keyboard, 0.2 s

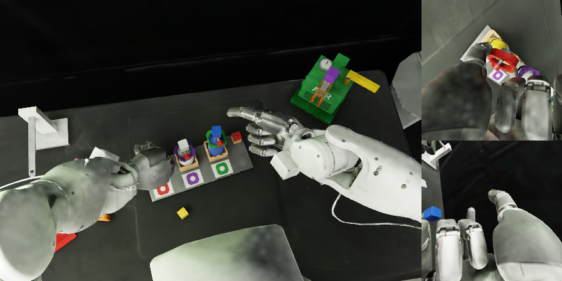R 46 760 324, -98 -5 17, -1 -95 -30, 38, tips -54 -71 200, -51 -117 200, -27 -76 100, -7 -79 93, 14 -82 84. L -147 918 262, -18 82 54, 94 -2 34, 51, tips -51 66 198, -50 129 198, -26 77 98, -6 78 94, 16 80 88. Camera 1028, 0 94 33, 100 0 0

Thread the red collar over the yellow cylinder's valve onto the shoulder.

R> z3 L> a2 f2 w5 k3 q1 l2 x46
